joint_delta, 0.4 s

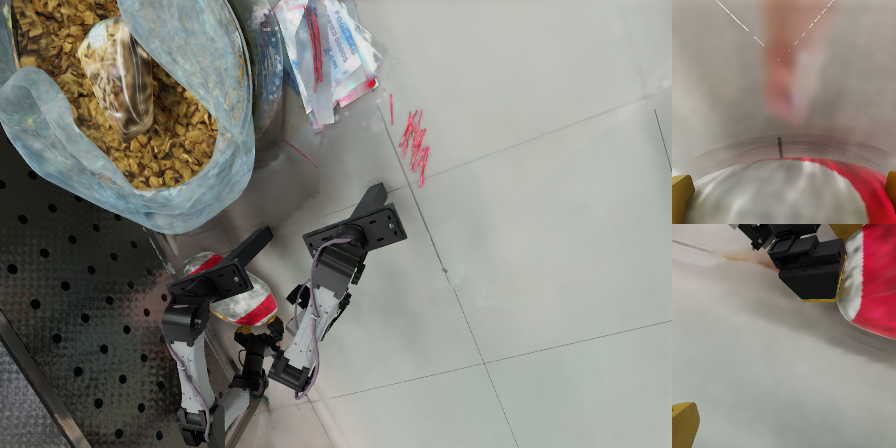R joints 135 178 58 82 19 13, -242 127 116, -30 76 -58, 93 37 1, 94. L joints 157 182 103 -35 9 -21, -258 324 37, 43 -2 -90, 1 100 -2, 94. Camera 256 -500 1303, -22 33 -92, -40 -89 -23

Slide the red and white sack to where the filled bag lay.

R500500500500500500499 L497498489509501497500
